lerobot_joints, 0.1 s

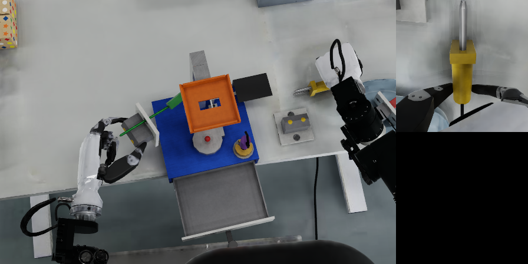R joints 52 -9 17 27 -127 4 -7, 539 -279 18, 3 -11 -99, 98 22 0, 21, tips -15 123 191, -16 172 200, -26 128 150, -48 134 144, -69 139 137. L joints 4 10 -57 -87 86 28 -3, 409 141 141, 54 -84 10, 84 54 0, 51, tips 57 120 194, 59 193 202, 60 135 146, 80 139 136, 101 145 128. Camera 95 35 1181, 29 -1 -96, -5 -100 0
{"right_j1.pos": 51.6, "right_j2.pos": -8.7, "right_j3.pos": 16.6, "right_j4.pos": 27.3, "right_j5.pos": -126.7, "right_j6.pos": 4.4, "right_j7.pos": -6.9, "right_grip.pos": 21, "right_thumb_x.pos": -15.0, "right_thumb_y.pos": 123.4, "right_thumb_z.pos": 191.2, "right_index_x.pos": -16.3, "right_index_y.pos": 171.9, "right_index_z.pos": 200.3, "right_middle_x.pos": -26.3, "right_middle_y.pos": 127.7, "right_middle_z.pos": 149.8, "right_ring_x.pos": -47.8, "right_ring_y.pos": 134.2, "right_ring_z.pos": 143.6, "right_little_x.pos": -68.8, "right_little_y.pos": 139.5, "right_little_z.pos": 137.5, "left_j1.pos": 4.4, "left_j2.pos": 9.9, "left_j3.pos": -56.9, "left_j4.pos": -86.8, "left_j5.pos": 85.6, "left_j6.pos": 27.9, "left_j7.pos": -2.7, "left_grip.pos": 53, "left_thumb_x.pos": 57.4, "left_thumb_y.pos": 120.4, "left_thumb_z.pos": 193.5, "left_index_x.pos": 59.4, "left_index_y.pos": 192.8, "left_index_z.pos": 201.7, "left_middle_x.pos": 59.8, "left_middle_y.pos": 135.5, "left_middle_z.pos": 146.3, "left_ring_x.pos": 79.8, "left_ring_y.pos": 139.4, "left_ring_z.pos": 136.4, "left_little_x.pos": 100.7, "left_little_y.pos": 144.7, "left_little_z.pos": 128.5}

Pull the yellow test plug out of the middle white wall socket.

{"right_j1.pos": 51.7, "right_j2.pos": -8.7, "right_j3.pos": 16.5, "right_j4.pos": 27.3, "right_j5.pos": -126.6, "right_j6.pos": 4.4, "right_j7.pos": -7.0, "right_grip.pos": 2, "right_thumb_x.pos": -15.1, "right_thumb_y.pos": 122.9, "right_thumb_z.pos": 191.3, "right_index_x.pos": -16.3, "right_index_y.pos": 171.9, "right_index_z.pos": 200.3, "right_middle_x.pos": -26.3, "right_middle_y.pos": 127.7, "right_middle_z.pos": 149.8, "right_ring_x.pos": -47.8, "right_ring_y.pos": 134.2, "right_ring_z.pos": 143.6, "right_little_x.pos": -68.8, "right_little_y.pos": 139.5, "right_little_z.pos": 137.5, "left_j1.pos": 3.6, "left_j2.pos": 9.1, "left_j3.pos": -56.7, "left_j4.pos": -86.2, "left_j5.pos": 86.1, "left_j6.pos": 28.0, "left_j7.pos": -2.3, "left_grip.pos": 35, "left_thumb_x.pos": 57.4, "left_thumb_y.pos": 120.3, "left_thumb_z.pos": 193.6, "left_index_x.pos": 59.4, "left_index_y.pos": 192.1, "left_index_z.pos": 201.7, "left_middle_x.pos": 59.8, "left_middle_y.pos": 135.5, "left_middle_z.pos": 146.3, "left_ring_x.pos": 79.8, "left_ring_y.pos": 139.4, "left_ring_z.pos": 136.4, "left_little_x.pos": 100.7, "left_little_y.pos": 144.7, "left_little_z.pos": 128.5}
